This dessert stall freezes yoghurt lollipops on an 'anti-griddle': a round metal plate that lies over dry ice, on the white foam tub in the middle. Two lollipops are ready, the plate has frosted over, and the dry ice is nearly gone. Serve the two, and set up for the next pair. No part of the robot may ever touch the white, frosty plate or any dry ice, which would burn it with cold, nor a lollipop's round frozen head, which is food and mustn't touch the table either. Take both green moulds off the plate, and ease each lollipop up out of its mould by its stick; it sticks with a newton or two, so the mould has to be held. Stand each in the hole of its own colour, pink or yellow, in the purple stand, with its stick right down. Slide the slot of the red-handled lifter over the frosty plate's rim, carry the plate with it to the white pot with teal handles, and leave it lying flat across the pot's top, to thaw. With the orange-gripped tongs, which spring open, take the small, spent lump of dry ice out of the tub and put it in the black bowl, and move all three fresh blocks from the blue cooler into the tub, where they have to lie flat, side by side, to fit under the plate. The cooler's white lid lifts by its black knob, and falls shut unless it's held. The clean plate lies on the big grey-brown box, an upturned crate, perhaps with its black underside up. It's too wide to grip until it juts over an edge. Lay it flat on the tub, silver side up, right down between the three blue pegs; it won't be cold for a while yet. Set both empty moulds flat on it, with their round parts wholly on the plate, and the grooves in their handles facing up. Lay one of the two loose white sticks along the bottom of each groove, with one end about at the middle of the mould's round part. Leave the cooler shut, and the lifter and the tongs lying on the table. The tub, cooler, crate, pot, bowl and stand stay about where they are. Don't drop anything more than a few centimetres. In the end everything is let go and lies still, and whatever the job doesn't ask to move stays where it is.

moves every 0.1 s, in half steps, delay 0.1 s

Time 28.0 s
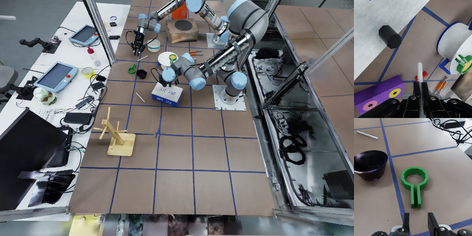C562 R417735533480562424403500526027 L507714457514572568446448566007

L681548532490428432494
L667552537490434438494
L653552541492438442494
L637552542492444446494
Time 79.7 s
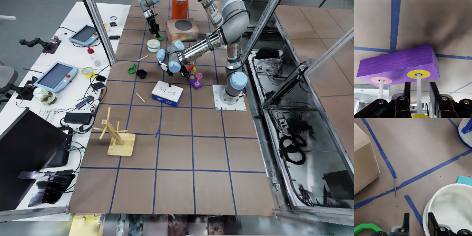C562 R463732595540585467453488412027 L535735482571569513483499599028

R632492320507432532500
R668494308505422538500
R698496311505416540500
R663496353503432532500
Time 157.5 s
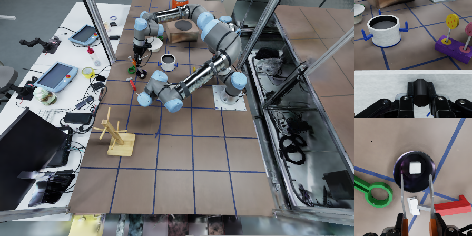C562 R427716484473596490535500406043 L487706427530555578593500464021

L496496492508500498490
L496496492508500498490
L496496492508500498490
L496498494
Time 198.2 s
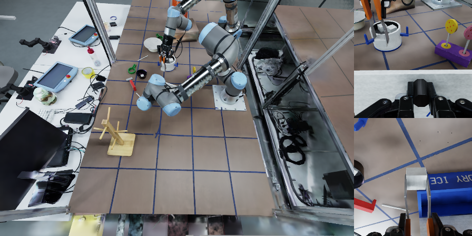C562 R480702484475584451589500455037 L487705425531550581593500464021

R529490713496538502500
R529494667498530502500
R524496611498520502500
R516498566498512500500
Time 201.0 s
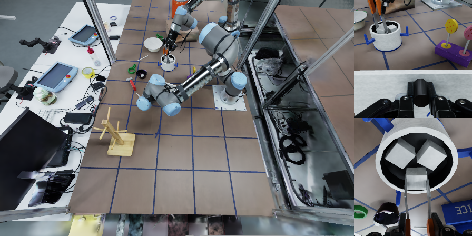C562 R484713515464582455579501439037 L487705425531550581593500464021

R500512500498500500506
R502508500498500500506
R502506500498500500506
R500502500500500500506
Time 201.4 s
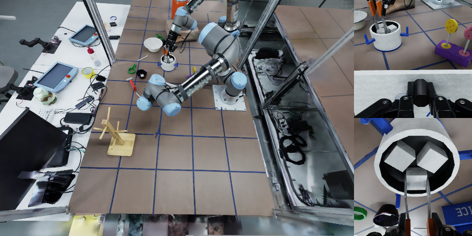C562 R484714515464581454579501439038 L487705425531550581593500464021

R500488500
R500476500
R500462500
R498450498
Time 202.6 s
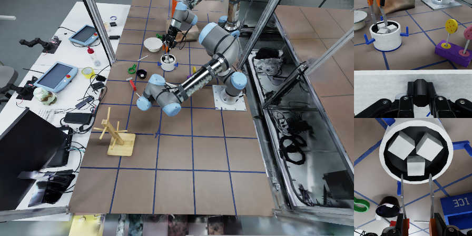C562 R484705516464582455579500438043 L487705425531550581593500464021

R502494498
hold
hold
hold
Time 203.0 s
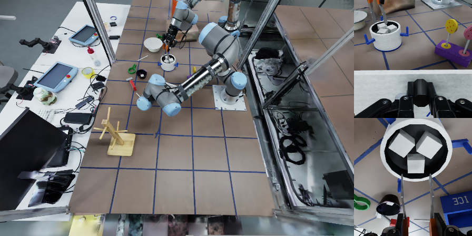C562 R484704516464581455579501438043 L487705425531550581593500464021

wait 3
R500504500
R500504500
R500504500
hold
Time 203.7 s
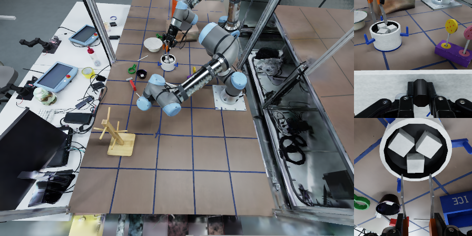C562 R484704515464581455579501439043 L487705425531550581593500464021

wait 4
L502502504494500502490
L504504506488500504490
L508506514476500509490
L511508522466500513490
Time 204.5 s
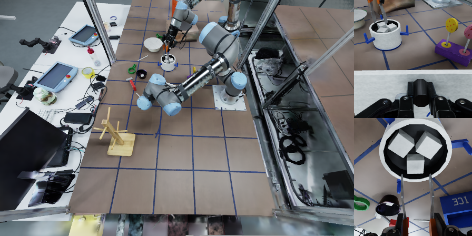C562 R484704515464581455579501439043 L487705425531552580593500464021

L513512530460500515490
L515514534458500515490
L515516536457500517490
L515518538457500517490
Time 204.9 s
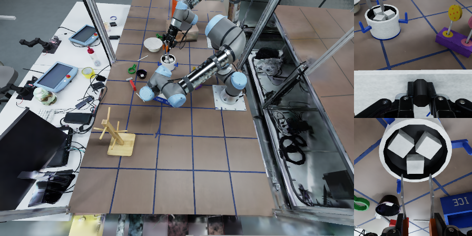C562 R484704515464582455579501439043 L488707428527564571593500464021

L513520538457500517490
L513522538457500517490
L513524536457498517490
L513526536457498517490
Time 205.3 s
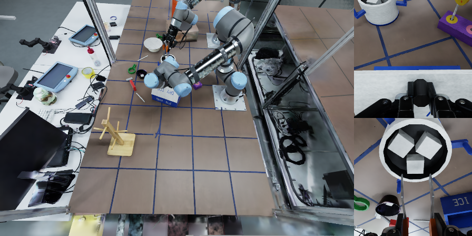C562 R484704515464582455579501439043 L490709433522578558593500464021

L513528534457498517490
L513530532457500517490
L511532530457500517490
L511534530457500517490
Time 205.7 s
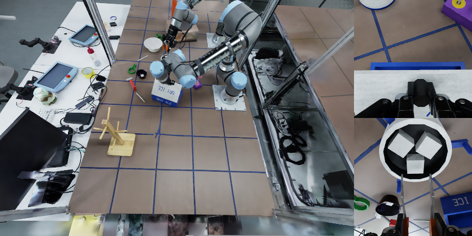C562 R484704515464581455579501439043 L491712437516589543594500465021

L511536528457500517490
L509536526457500517490
L509538524456500515490
L509540522456500515490
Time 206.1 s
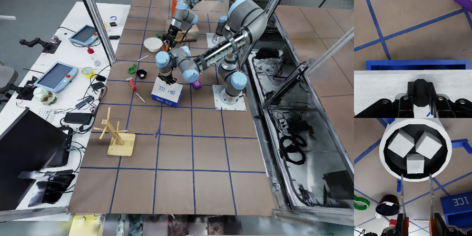C562 R484704515464581455579501439043 L493717441510596526593500464021

L509540520455500517490
L507542518455500517490
L507542516455500517490
L506542514457498517490
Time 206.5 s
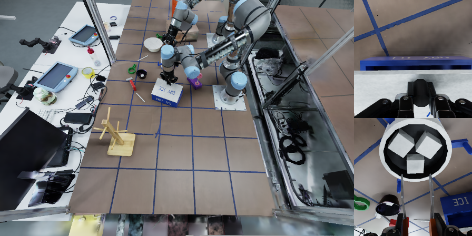C562 R484704515464581455579501439043 L494722443503600508593500464021

L504538512460498515490
L504536510464498515490
L502532508468500513490
L502528506472500511490
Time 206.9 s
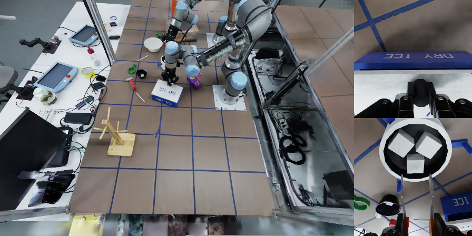C562 R484704515464581455579501439043 L494726445497600491594500465021

L502526506476500509490
L502524504478500509490
L500518502484500507490
L500512502490500504490
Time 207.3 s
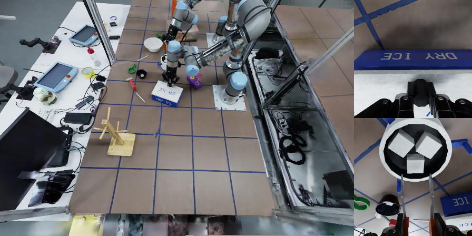C562 R484704515464581455579501439043 L495729445493598481594500465021

L500508502
L500504500
L500502500498500500521
L500502500500500500521
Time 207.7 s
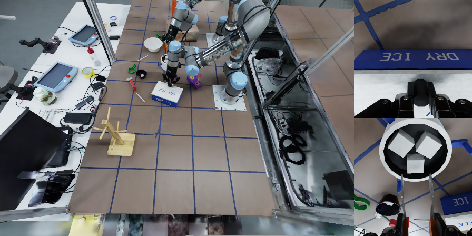C562 R484704515464581455579501439043 L495730445491597478594500465021

L500502500500500500521
L500502500500500500521
L500492500500500500520
L500484500
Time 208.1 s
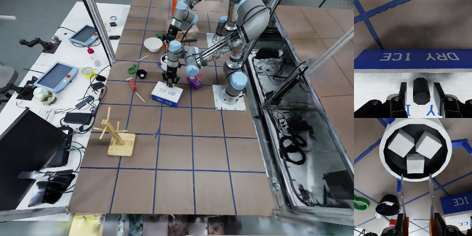C562 R484704515464581455579501439043 L495730445491597477594500465041

L500472500
L500460500
L500452500
L500460500
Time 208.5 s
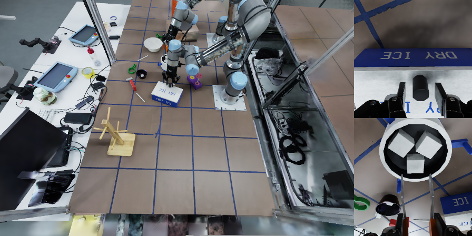C562 R484704515464581455579501439043 L495728445492597477594500465042

L500462500
L500464500
L498472500
L498480500
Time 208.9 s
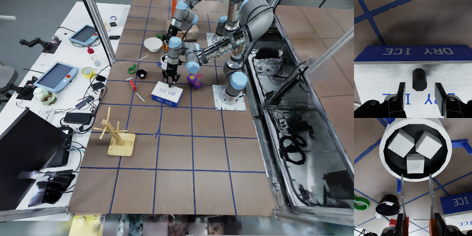C562 R484704515464581455579501439043 L495724445492597477594500465042

L498486500
L500492500
L500494500
L500494500
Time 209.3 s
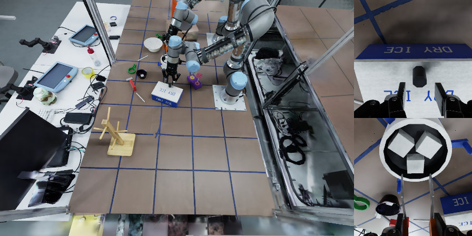C562 R484704515464581455579501439043 L495722445492597477594500465042

L500496500
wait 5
R494502502498502498500
R474504507496510490500
R446508516491520480500
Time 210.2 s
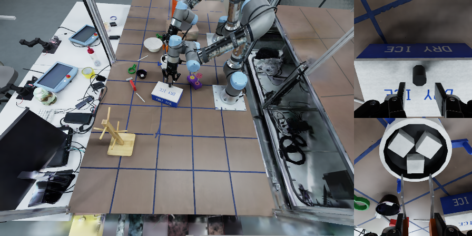C562 R484704515464581454579500438043 L495722445491597477594500465042

R409514529487534466500
R375520542482548453500
R346526559478562441500
R322530578474574429500
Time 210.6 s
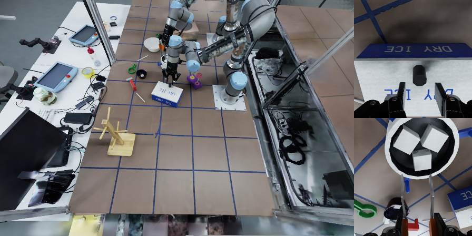C562 R475705518468583455570488430043 L495722445491597477594500465042

R307534598471584421500
R300536619469594413500
R300538637467600409500
R307536652467602407500
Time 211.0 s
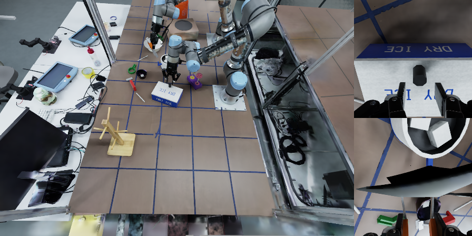C562 R453709528480586453536462415043 L495722445491597477594500465042

R319536662467602407500
R335534667469600409500
R353530667471596413500
R375528658473588421500
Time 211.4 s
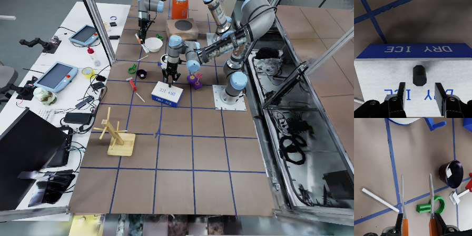C562 R430713546492585447481447417043 L495722445491597477594500465042

R399524643478576431500
R422520621482562443500
R445514592487546456500
R466510561491530472500
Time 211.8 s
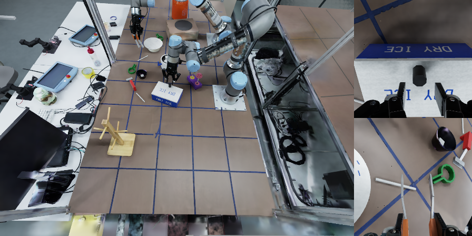C562 R417716563499581441441452435043 L495722445491597477594500465042

R479506537493518484500
R489504520496510492500
R494504512498504496500
R496504508
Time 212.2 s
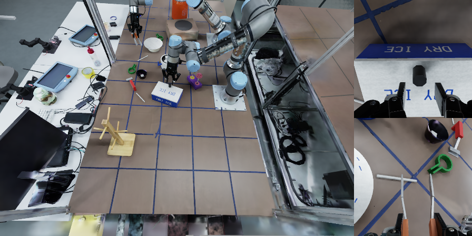C562 R414716568500579438431455443043 L495722445491597477594500465042

R498504506
R498502504
hold
hold
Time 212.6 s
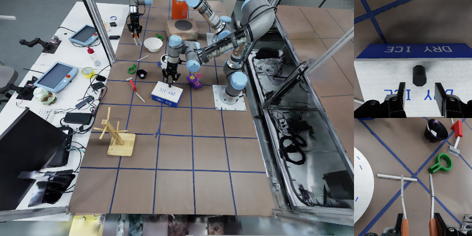C562 R414717569500579438430456443043 L495722445491597477594500465042

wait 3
R497512518498508492500
R486544564491526474500
R474586631484552450500
R468624695476578427500
R474608671478568437500
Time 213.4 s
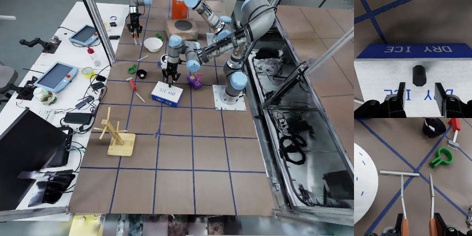C562 R412721576502577436422461452043 L495722445491597477594500465042

R478620695474576427500
R484618693474574429500
R489602668476564437500
R494574624482548453500
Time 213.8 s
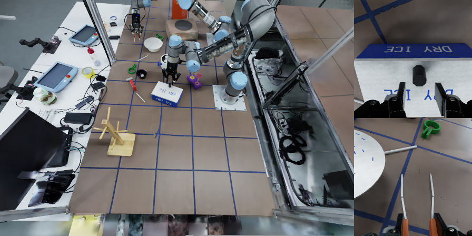C562 R409736599502569428403484482043 L495722445491597477594500465042

R499546578489530470500
R499524542493516484500
R501512520496508492500
R500506510
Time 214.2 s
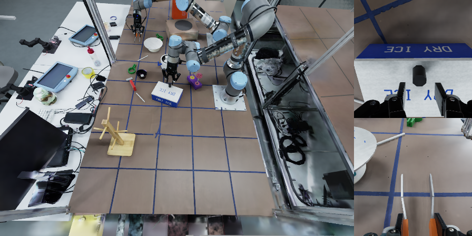C562 R409743611500564423400499498043 L495722445491597477594500465042

R500504504
hold
hold
hold
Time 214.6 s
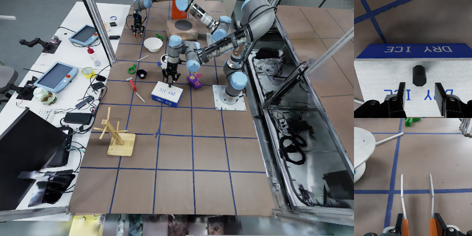C562 R409744612500564423400500500043 L495722445491597477594500465042

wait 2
R500508498
R500516498
R500522498500502500500
R502526498
R502526498
R502526498
R502520500
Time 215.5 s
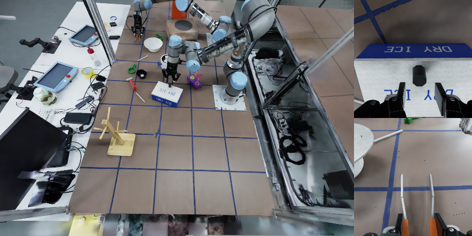C562 R409746612500564423400500501043 L495722445491597477594500465042

R502514500
R502508500500500500518
R502504500500500500518
R500502500500500500518
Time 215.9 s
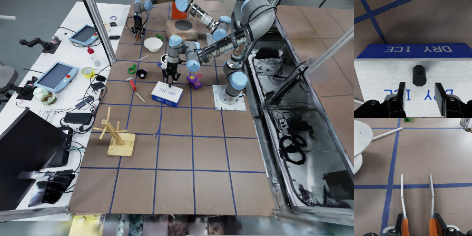C562 R409748612500563423400500501043 L495722445491597477594500465042

R500502500500500500517
R500492500500500500508
R500482500
R500470500
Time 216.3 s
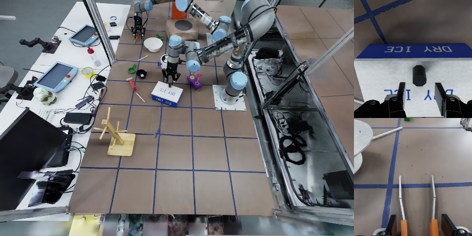C562 R409748612500563423400500501061 L495722445491597477594500465042

R500458500
R498448502
R498454502
R498456502
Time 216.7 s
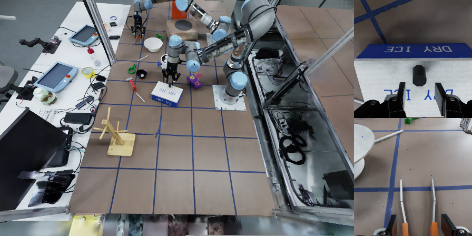C562 R409745612500563423400501501060 L495722445491597477594500465042

R498458500
R498466500
R498472500
R498480500
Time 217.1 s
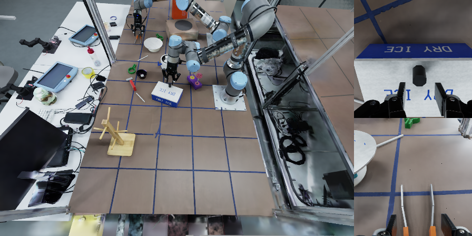C562 R409742612500563423400501501060 L495722445491597477594500465042

R498484500
R498488500
R498492500
hold
